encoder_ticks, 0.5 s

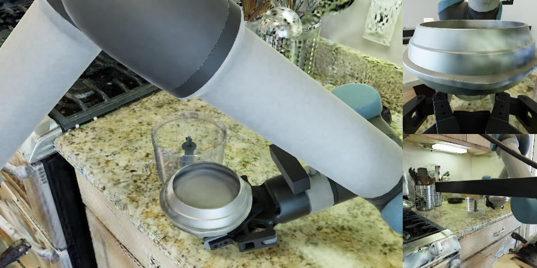R joints -211 -46 86 -53 -95 -180, 385 -96 36, -88 42 -23, 44 90 -2, 53. Camera 86 -433 552, 52 61 -60, 76 -64 0
-348,1523,3023,1448,969,0,53

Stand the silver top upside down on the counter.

-349,1539,3025,1434,968,-10,40
